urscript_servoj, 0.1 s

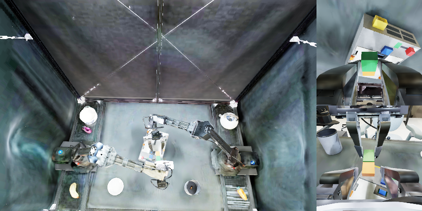R joints -24 46 -26 54 108 -122, 19 -6 119, -89 -14 -43, -15 99 -1, 44. L joints -14 35 -26 23 92 65, -30 -14 121, 44 7 -90, -16 99 0, 24. Camera -227 6 1251, 45 -1 -89, 2 -100 2
servoj([-0.4245, 0.7956, -0.4583, 0.9382, 1.8861, -2.1369]) # right
rq_move(71) # right
servoj([-0.2420, 0.6074, -0.4602, 0.4021, 1.6135, 1.1299]) # left
rq_move(154) # left

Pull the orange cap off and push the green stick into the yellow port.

rq_move(69) # right
servoj([-0.2404, 0.6061, -0.4615, 0.4031, 1.6154, 1.1307]) # left
rq_move(212) # left
